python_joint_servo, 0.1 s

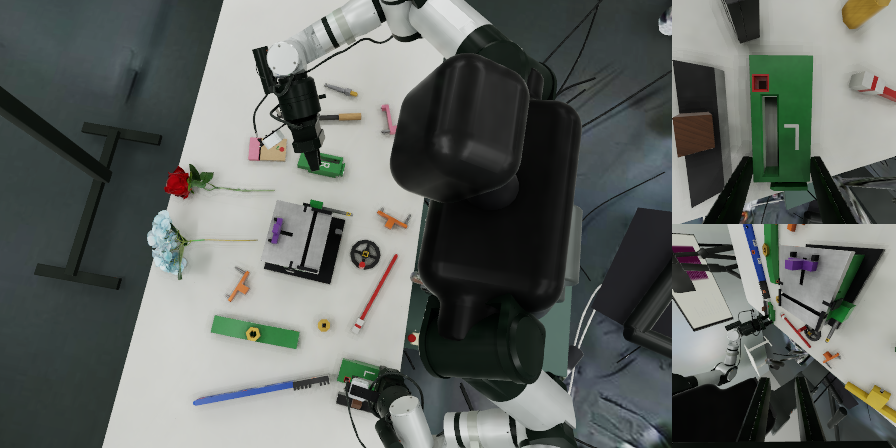R joints -69 -61 62 -77 -134 76 -88, 320 -116 276, -40 71 -58, 5 -61 -79, 24. L joints 32 21 14 -103 59 52 126, 45 352 30, 24 -24 -94, -5 -97 23, 59. Camera 198 234 1250, 5 -22 -97, -98 -22 0
right.servo_j([-1.206, -1.063, 1.084, -1.337, -2.345, 1.327, -1.543])
right.gripper.move(0.024)
left.servo_j([0.552, 0.363, 0.239, -1.794, 1.022, 0.912, 2.193])
left.gripper.move(0.059)

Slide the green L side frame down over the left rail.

right.gripper.move(0.025)
left.servo_j([0.564, 0.365, 0.243, -1.825, 1.016, 0.925, 2.175])
left.gripper.move(0.017)
